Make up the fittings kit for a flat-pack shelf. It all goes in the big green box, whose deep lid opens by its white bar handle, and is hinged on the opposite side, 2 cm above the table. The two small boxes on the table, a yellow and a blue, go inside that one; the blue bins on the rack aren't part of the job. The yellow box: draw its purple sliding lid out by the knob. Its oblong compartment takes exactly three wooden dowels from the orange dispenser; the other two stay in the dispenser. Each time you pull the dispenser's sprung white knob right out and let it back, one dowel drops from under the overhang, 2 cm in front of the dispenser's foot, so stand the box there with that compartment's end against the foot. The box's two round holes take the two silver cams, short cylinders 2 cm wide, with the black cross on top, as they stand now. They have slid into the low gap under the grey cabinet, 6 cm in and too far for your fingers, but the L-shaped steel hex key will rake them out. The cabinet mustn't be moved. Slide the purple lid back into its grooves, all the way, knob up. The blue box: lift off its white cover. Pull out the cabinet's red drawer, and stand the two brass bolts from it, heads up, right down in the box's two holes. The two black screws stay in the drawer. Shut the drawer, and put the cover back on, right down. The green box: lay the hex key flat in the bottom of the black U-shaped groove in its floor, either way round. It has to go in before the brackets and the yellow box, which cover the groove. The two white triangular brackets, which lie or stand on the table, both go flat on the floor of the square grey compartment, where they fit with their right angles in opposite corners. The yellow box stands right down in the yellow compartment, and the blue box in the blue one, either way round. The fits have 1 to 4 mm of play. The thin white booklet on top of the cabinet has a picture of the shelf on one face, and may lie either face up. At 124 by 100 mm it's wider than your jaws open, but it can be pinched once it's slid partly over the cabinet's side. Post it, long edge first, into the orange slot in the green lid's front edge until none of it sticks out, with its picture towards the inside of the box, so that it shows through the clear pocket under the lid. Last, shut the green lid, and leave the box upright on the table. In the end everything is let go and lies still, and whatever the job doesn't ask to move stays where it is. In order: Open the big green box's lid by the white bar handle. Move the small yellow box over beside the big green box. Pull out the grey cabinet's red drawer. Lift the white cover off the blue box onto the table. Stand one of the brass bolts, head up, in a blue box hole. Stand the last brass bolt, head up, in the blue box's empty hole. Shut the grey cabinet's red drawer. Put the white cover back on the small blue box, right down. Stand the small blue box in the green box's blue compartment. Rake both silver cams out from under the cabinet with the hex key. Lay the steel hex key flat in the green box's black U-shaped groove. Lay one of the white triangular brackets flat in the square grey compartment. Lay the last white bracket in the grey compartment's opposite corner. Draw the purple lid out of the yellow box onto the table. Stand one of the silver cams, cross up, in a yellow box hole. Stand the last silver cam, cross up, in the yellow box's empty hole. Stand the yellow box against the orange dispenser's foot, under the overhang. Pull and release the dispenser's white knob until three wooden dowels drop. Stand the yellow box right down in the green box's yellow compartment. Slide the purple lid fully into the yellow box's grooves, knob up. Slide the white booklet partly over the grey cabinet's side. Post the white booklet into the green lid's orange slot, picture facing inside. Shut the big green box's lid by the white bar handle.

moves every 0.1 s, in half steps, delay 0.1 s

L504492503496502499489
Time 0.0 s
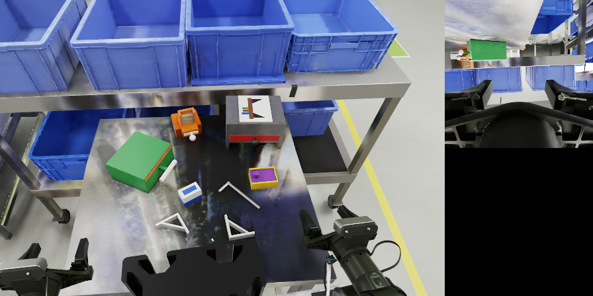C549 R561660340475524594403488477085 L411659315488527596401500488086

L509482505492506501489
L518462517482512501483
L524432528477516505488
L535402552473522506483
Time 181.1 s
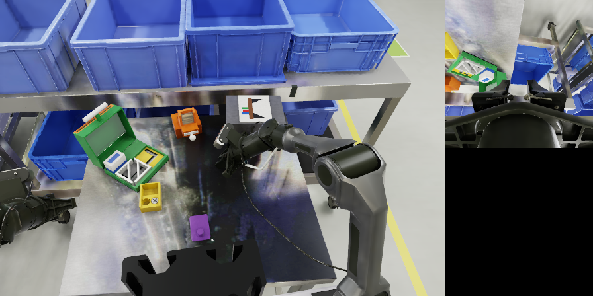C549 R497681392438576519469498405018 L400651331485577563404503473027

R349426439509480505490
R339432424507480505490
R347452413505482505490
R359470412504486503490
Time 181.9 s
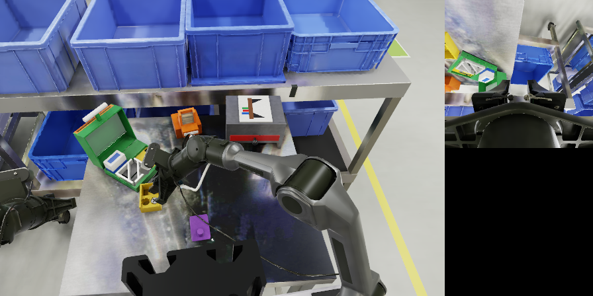C549 R453674362436577503492497400018 L400651331485577563404503473027

R463504478
R478504499507502505490
R486492514509504507490
R491484519509504507490
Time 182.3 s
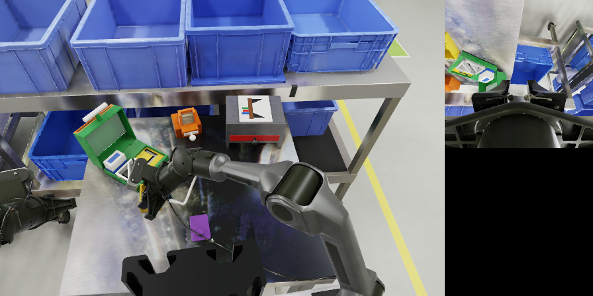C549 R448679355437578499495494400018 L400651331485577563404503473027

R493480519509504507490
R493478519509504505490
R493478519509504505490
R493478519509504507490
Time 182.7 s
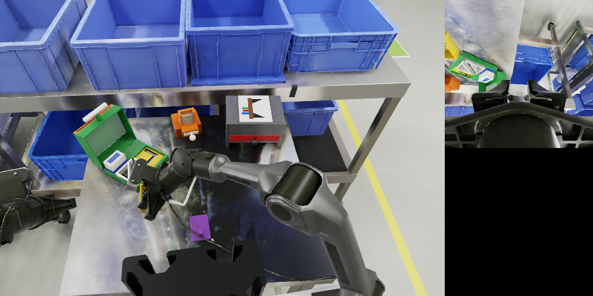C549 R448679355437578499495495400018 L400651331485577563404503473027

R493480517507504505490
R496482512505502505490
R497484506
R497486504
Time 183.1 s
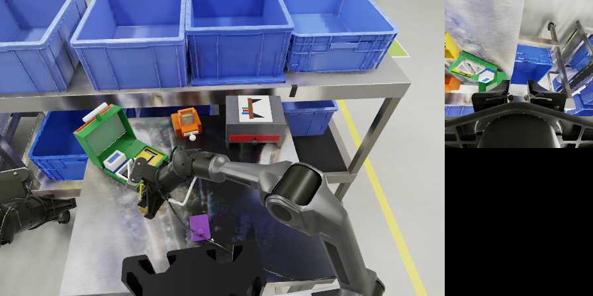C549 R448679357436577501494497400018 L400651331485577563404503473027

R497488504
R497490504
R498494502
hold
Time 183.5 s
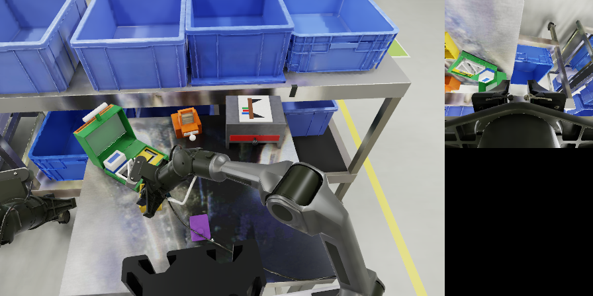C549 R447677357436576502494497400018 L400651331485577563404503473027

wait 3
R502502502
R501506504
R501508504
R501512504
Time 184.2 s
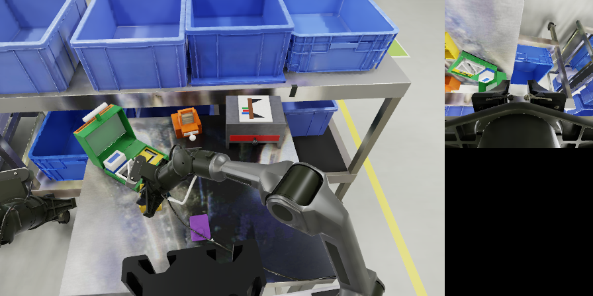C549 R447677357435576502494498400019 L400651331485577563404503473027

R501510504
R503512505
R503512505
R503512505
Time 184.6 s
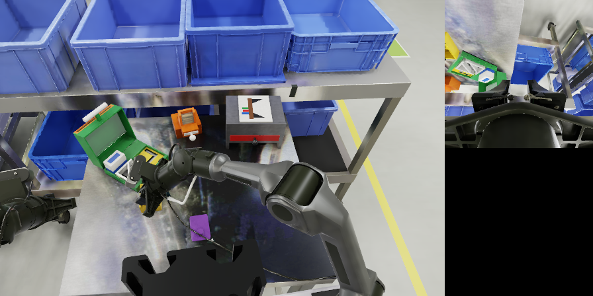C549 R447677358435576503494498400019 L400651331485577563404503473027

R504512503
R504512503
R504512503
R504512503
R502510500
R502506498
R502504498
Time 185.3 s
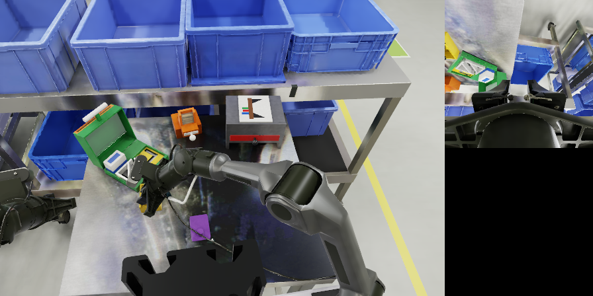C549 R447678358435576503494498400019 L400651331485577563404503473027

hold
hold
hold
hold
hold
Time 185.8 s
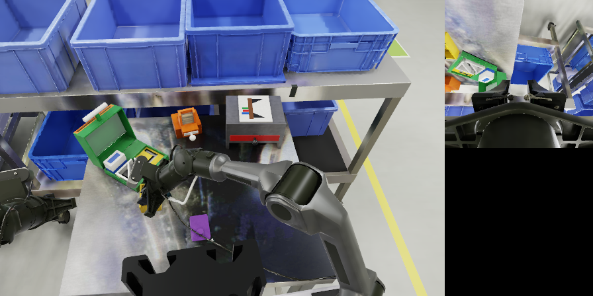C549 R447678358435576502494498400019 L400651331485577563404503473027

hold
R498500498
R497498493
R497504493
R499510496
R497510495
R497512493
R497516495
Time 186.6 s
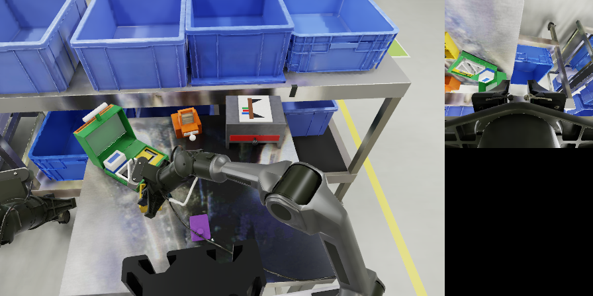C549 R447679358435576503493498400019 L400651331485577563404503473027

R497512495
R497510493
R499508494
R497506493
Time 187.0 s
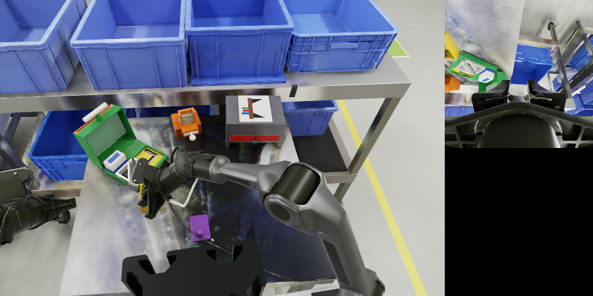C549 R447680358435576503493498400019 L400651331485577563404503473027

R497504493
R497502493
R497502495
R499502496
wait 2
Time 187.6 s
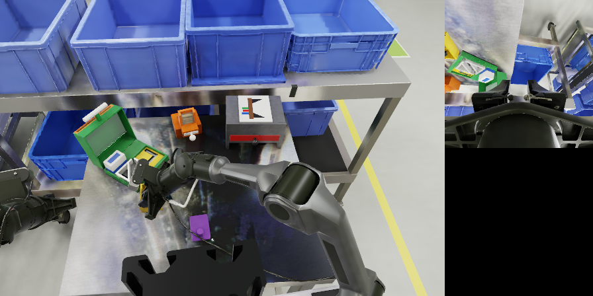C549 R447681358435576503493498400019 L400651331485577563404503473027

hold
R498498498500500500514
R500500498500500500508
R500500500500500500506
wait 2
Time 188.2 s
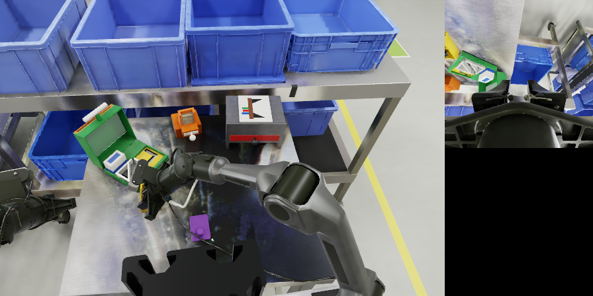C549 R447681358435576503493498400027 L400651331485577563404503473027

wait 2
R503482505 L507508507496500499510
R507464507500504500500 L512516514494500499510
R529450524500510500500 L530532533488500498515
R549438540500518500500 L542542547486498500511
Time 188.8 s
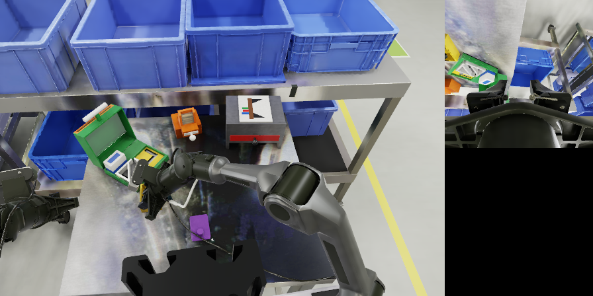C549 R448680358436577503492497400027 L402653332486579560404503473039

R592430564500530500500 L573552567487498504516
R629436582498540498500 L595558579491498507511
R663440585497548495500 L618556578501502508515
R682440584497554495500 L627550569509506509510
